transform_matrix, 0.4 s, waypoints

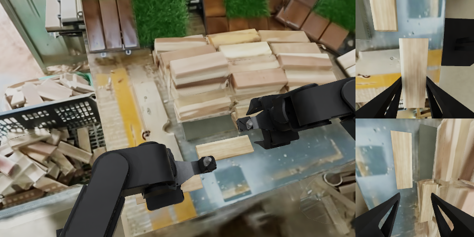R 571 -125 80, 23 14 -96, 97 3 23, 67. L 484 114 54, 0 -20 -98, -100 -3 0, 47. Camera 392 173 583, 41 -21 -89, -23 -97 12
right matrix: -0.058 0.972 0.229 0.571 0.990 0.025 0.142 -0.125 0.132 0.235 -0.963 0.080; gripper: 0.067
left matrix: 0.027 -1.000 0.002 0.484 -0.979 -0.026 -0.201 0.114 0.201 0.004 -0.980 0.054; gripper: 0.047

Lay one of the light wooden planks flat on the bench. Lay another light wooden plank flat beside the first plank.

right matrix: -0.018 0.980 0.196 0.608 0.990 -0.010 0.140 -0.196 0.139 0.196 -0.971 0.098; gripper: 0.069
left matrix: 0.018 -1.000 -0.001 0.464 -0.980 -0.017 -0.201 -0.012 0.201 0.005 -0.980 0.049; gripper: 0.035
